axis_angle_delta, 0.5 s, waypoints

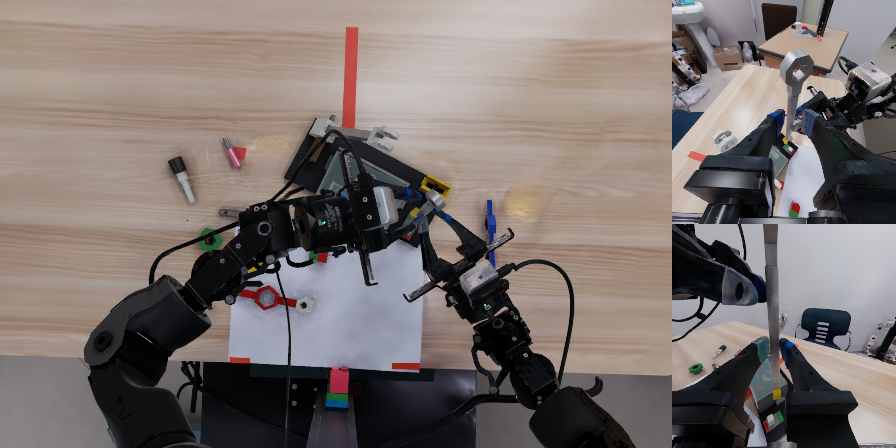R 313 -98 199, 81 56 17, 57 -82 -1, 12. L 314 -79 251, 22 -91 -34, -97 -24 2, 22. Camera 222 20 1209, 7 0 -100, 4 -100 0

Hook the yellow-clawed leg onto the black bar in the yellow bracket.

right position: 0.0 0.0 0.0; rotation: -0.36 0.65 -0.67 0.1; gripper: 0.0
left position: 0.5 -1.0 -0.5; rotation: -0.02 0.30 0.95 0.4; gripper: 1.8
